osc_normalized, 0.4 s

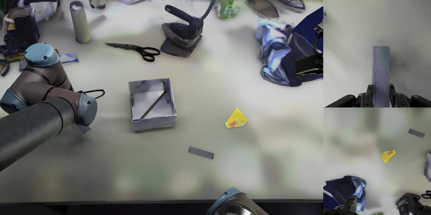R 373 -360 425, 49 -2 -87, 1 100 -2, 87. L 456 306 78, -1 0 -100, -70 72 1, 30. Camera -1 6 856, 54 -2 -84, -1 -100 2

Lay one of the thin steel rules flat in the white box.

[0.000, 0.000, 0.000, 0.000, 0.000, 0.000, -0.99, 0.010, -0.036, 0.019, 0.002, -0.012, 0.033, 0.34]
